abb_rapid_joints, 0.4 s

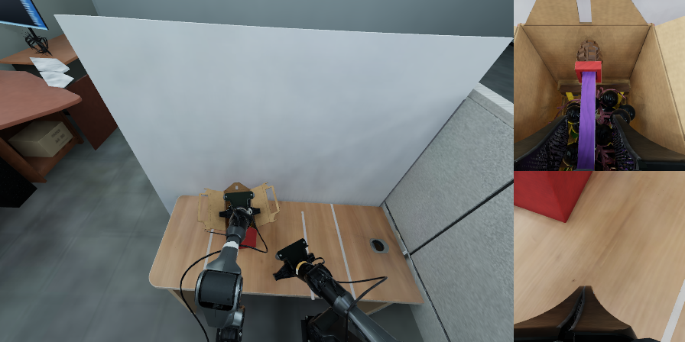R joints 35 54 -25 -5 32 8, 190 -30 112, 49 31 -81, 53 -85 0, 0. L joints -6 84 -51 26 24 -35, 383 172 145, 65 13 -75, 20 -98 0, 39. Camera -120 79 924, 69 3 -72, 8 -100 3
T_ROB_R: MoveAbsJ [34.7,53.5,-25.0,-5.3,32.3,7.7], vmax, fine, tool0;
T_ROB_R: g_MoveTo 0.0;
T_ROB_L: MoveAbsJ [-6.0,83.6,-50.7,25.9,23.9,-35.5], vmax, fine, tool0;
T_ROB_L: g_MoveTo 39.1;

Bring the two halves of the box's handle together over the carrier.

T_ROB_R: MoveAbsJ [23.3,55.2,-29.5,13.0,34.5,-11.8], vmax, fine, tool0;
T_ROB_R: g_MoveTo 41.1;
T_ROB_L: MoveAbsJ [-6.2,80.6,-55.6,20.7,30.5,-29.8], vmax, fine, tool0;
T_ROB_L: g_MoveTo 56.1;
